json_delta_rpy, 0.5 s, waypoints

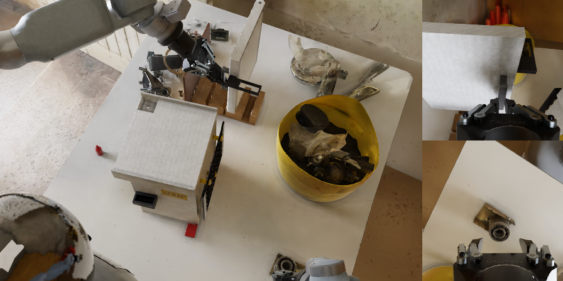R 308 -292 114, 27 21 -94, -61 79 1, 65. L 613 43 237, 12 -69 -71, -98 -18 1, 12. Camera 43 -229 1156, 40 22 -89, 47 -88 0

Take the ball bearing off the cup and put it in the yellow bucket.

{"right": {"position": {"x": 0.0, "y": 0.1, "z": 0.0}, "grip": 0.65}, "left": {"position": {"x": 21.1, "y": -25.4, "z": -51.3}, "rotation": {"roll": 1.4, "pitch": 0.4, "yaw": 0.3}, "grip": 0.00}}
